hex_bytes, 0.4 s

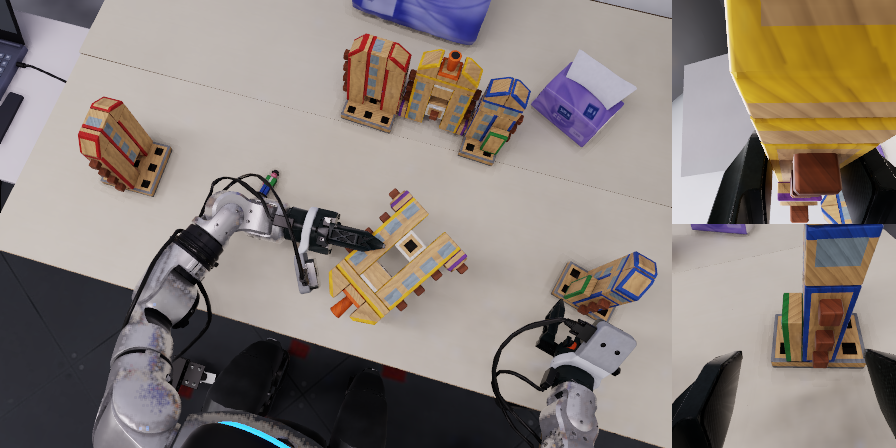R 362 765 85, 43 46 78, 86 5 -51, 70. L 58 703 181, 96 -5 -26, 11 96 24, 31. Camera 857, 0 96 29, 100 0 0

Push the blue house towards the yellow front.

7EF80D8137E68157E0229800800800800800800FFF
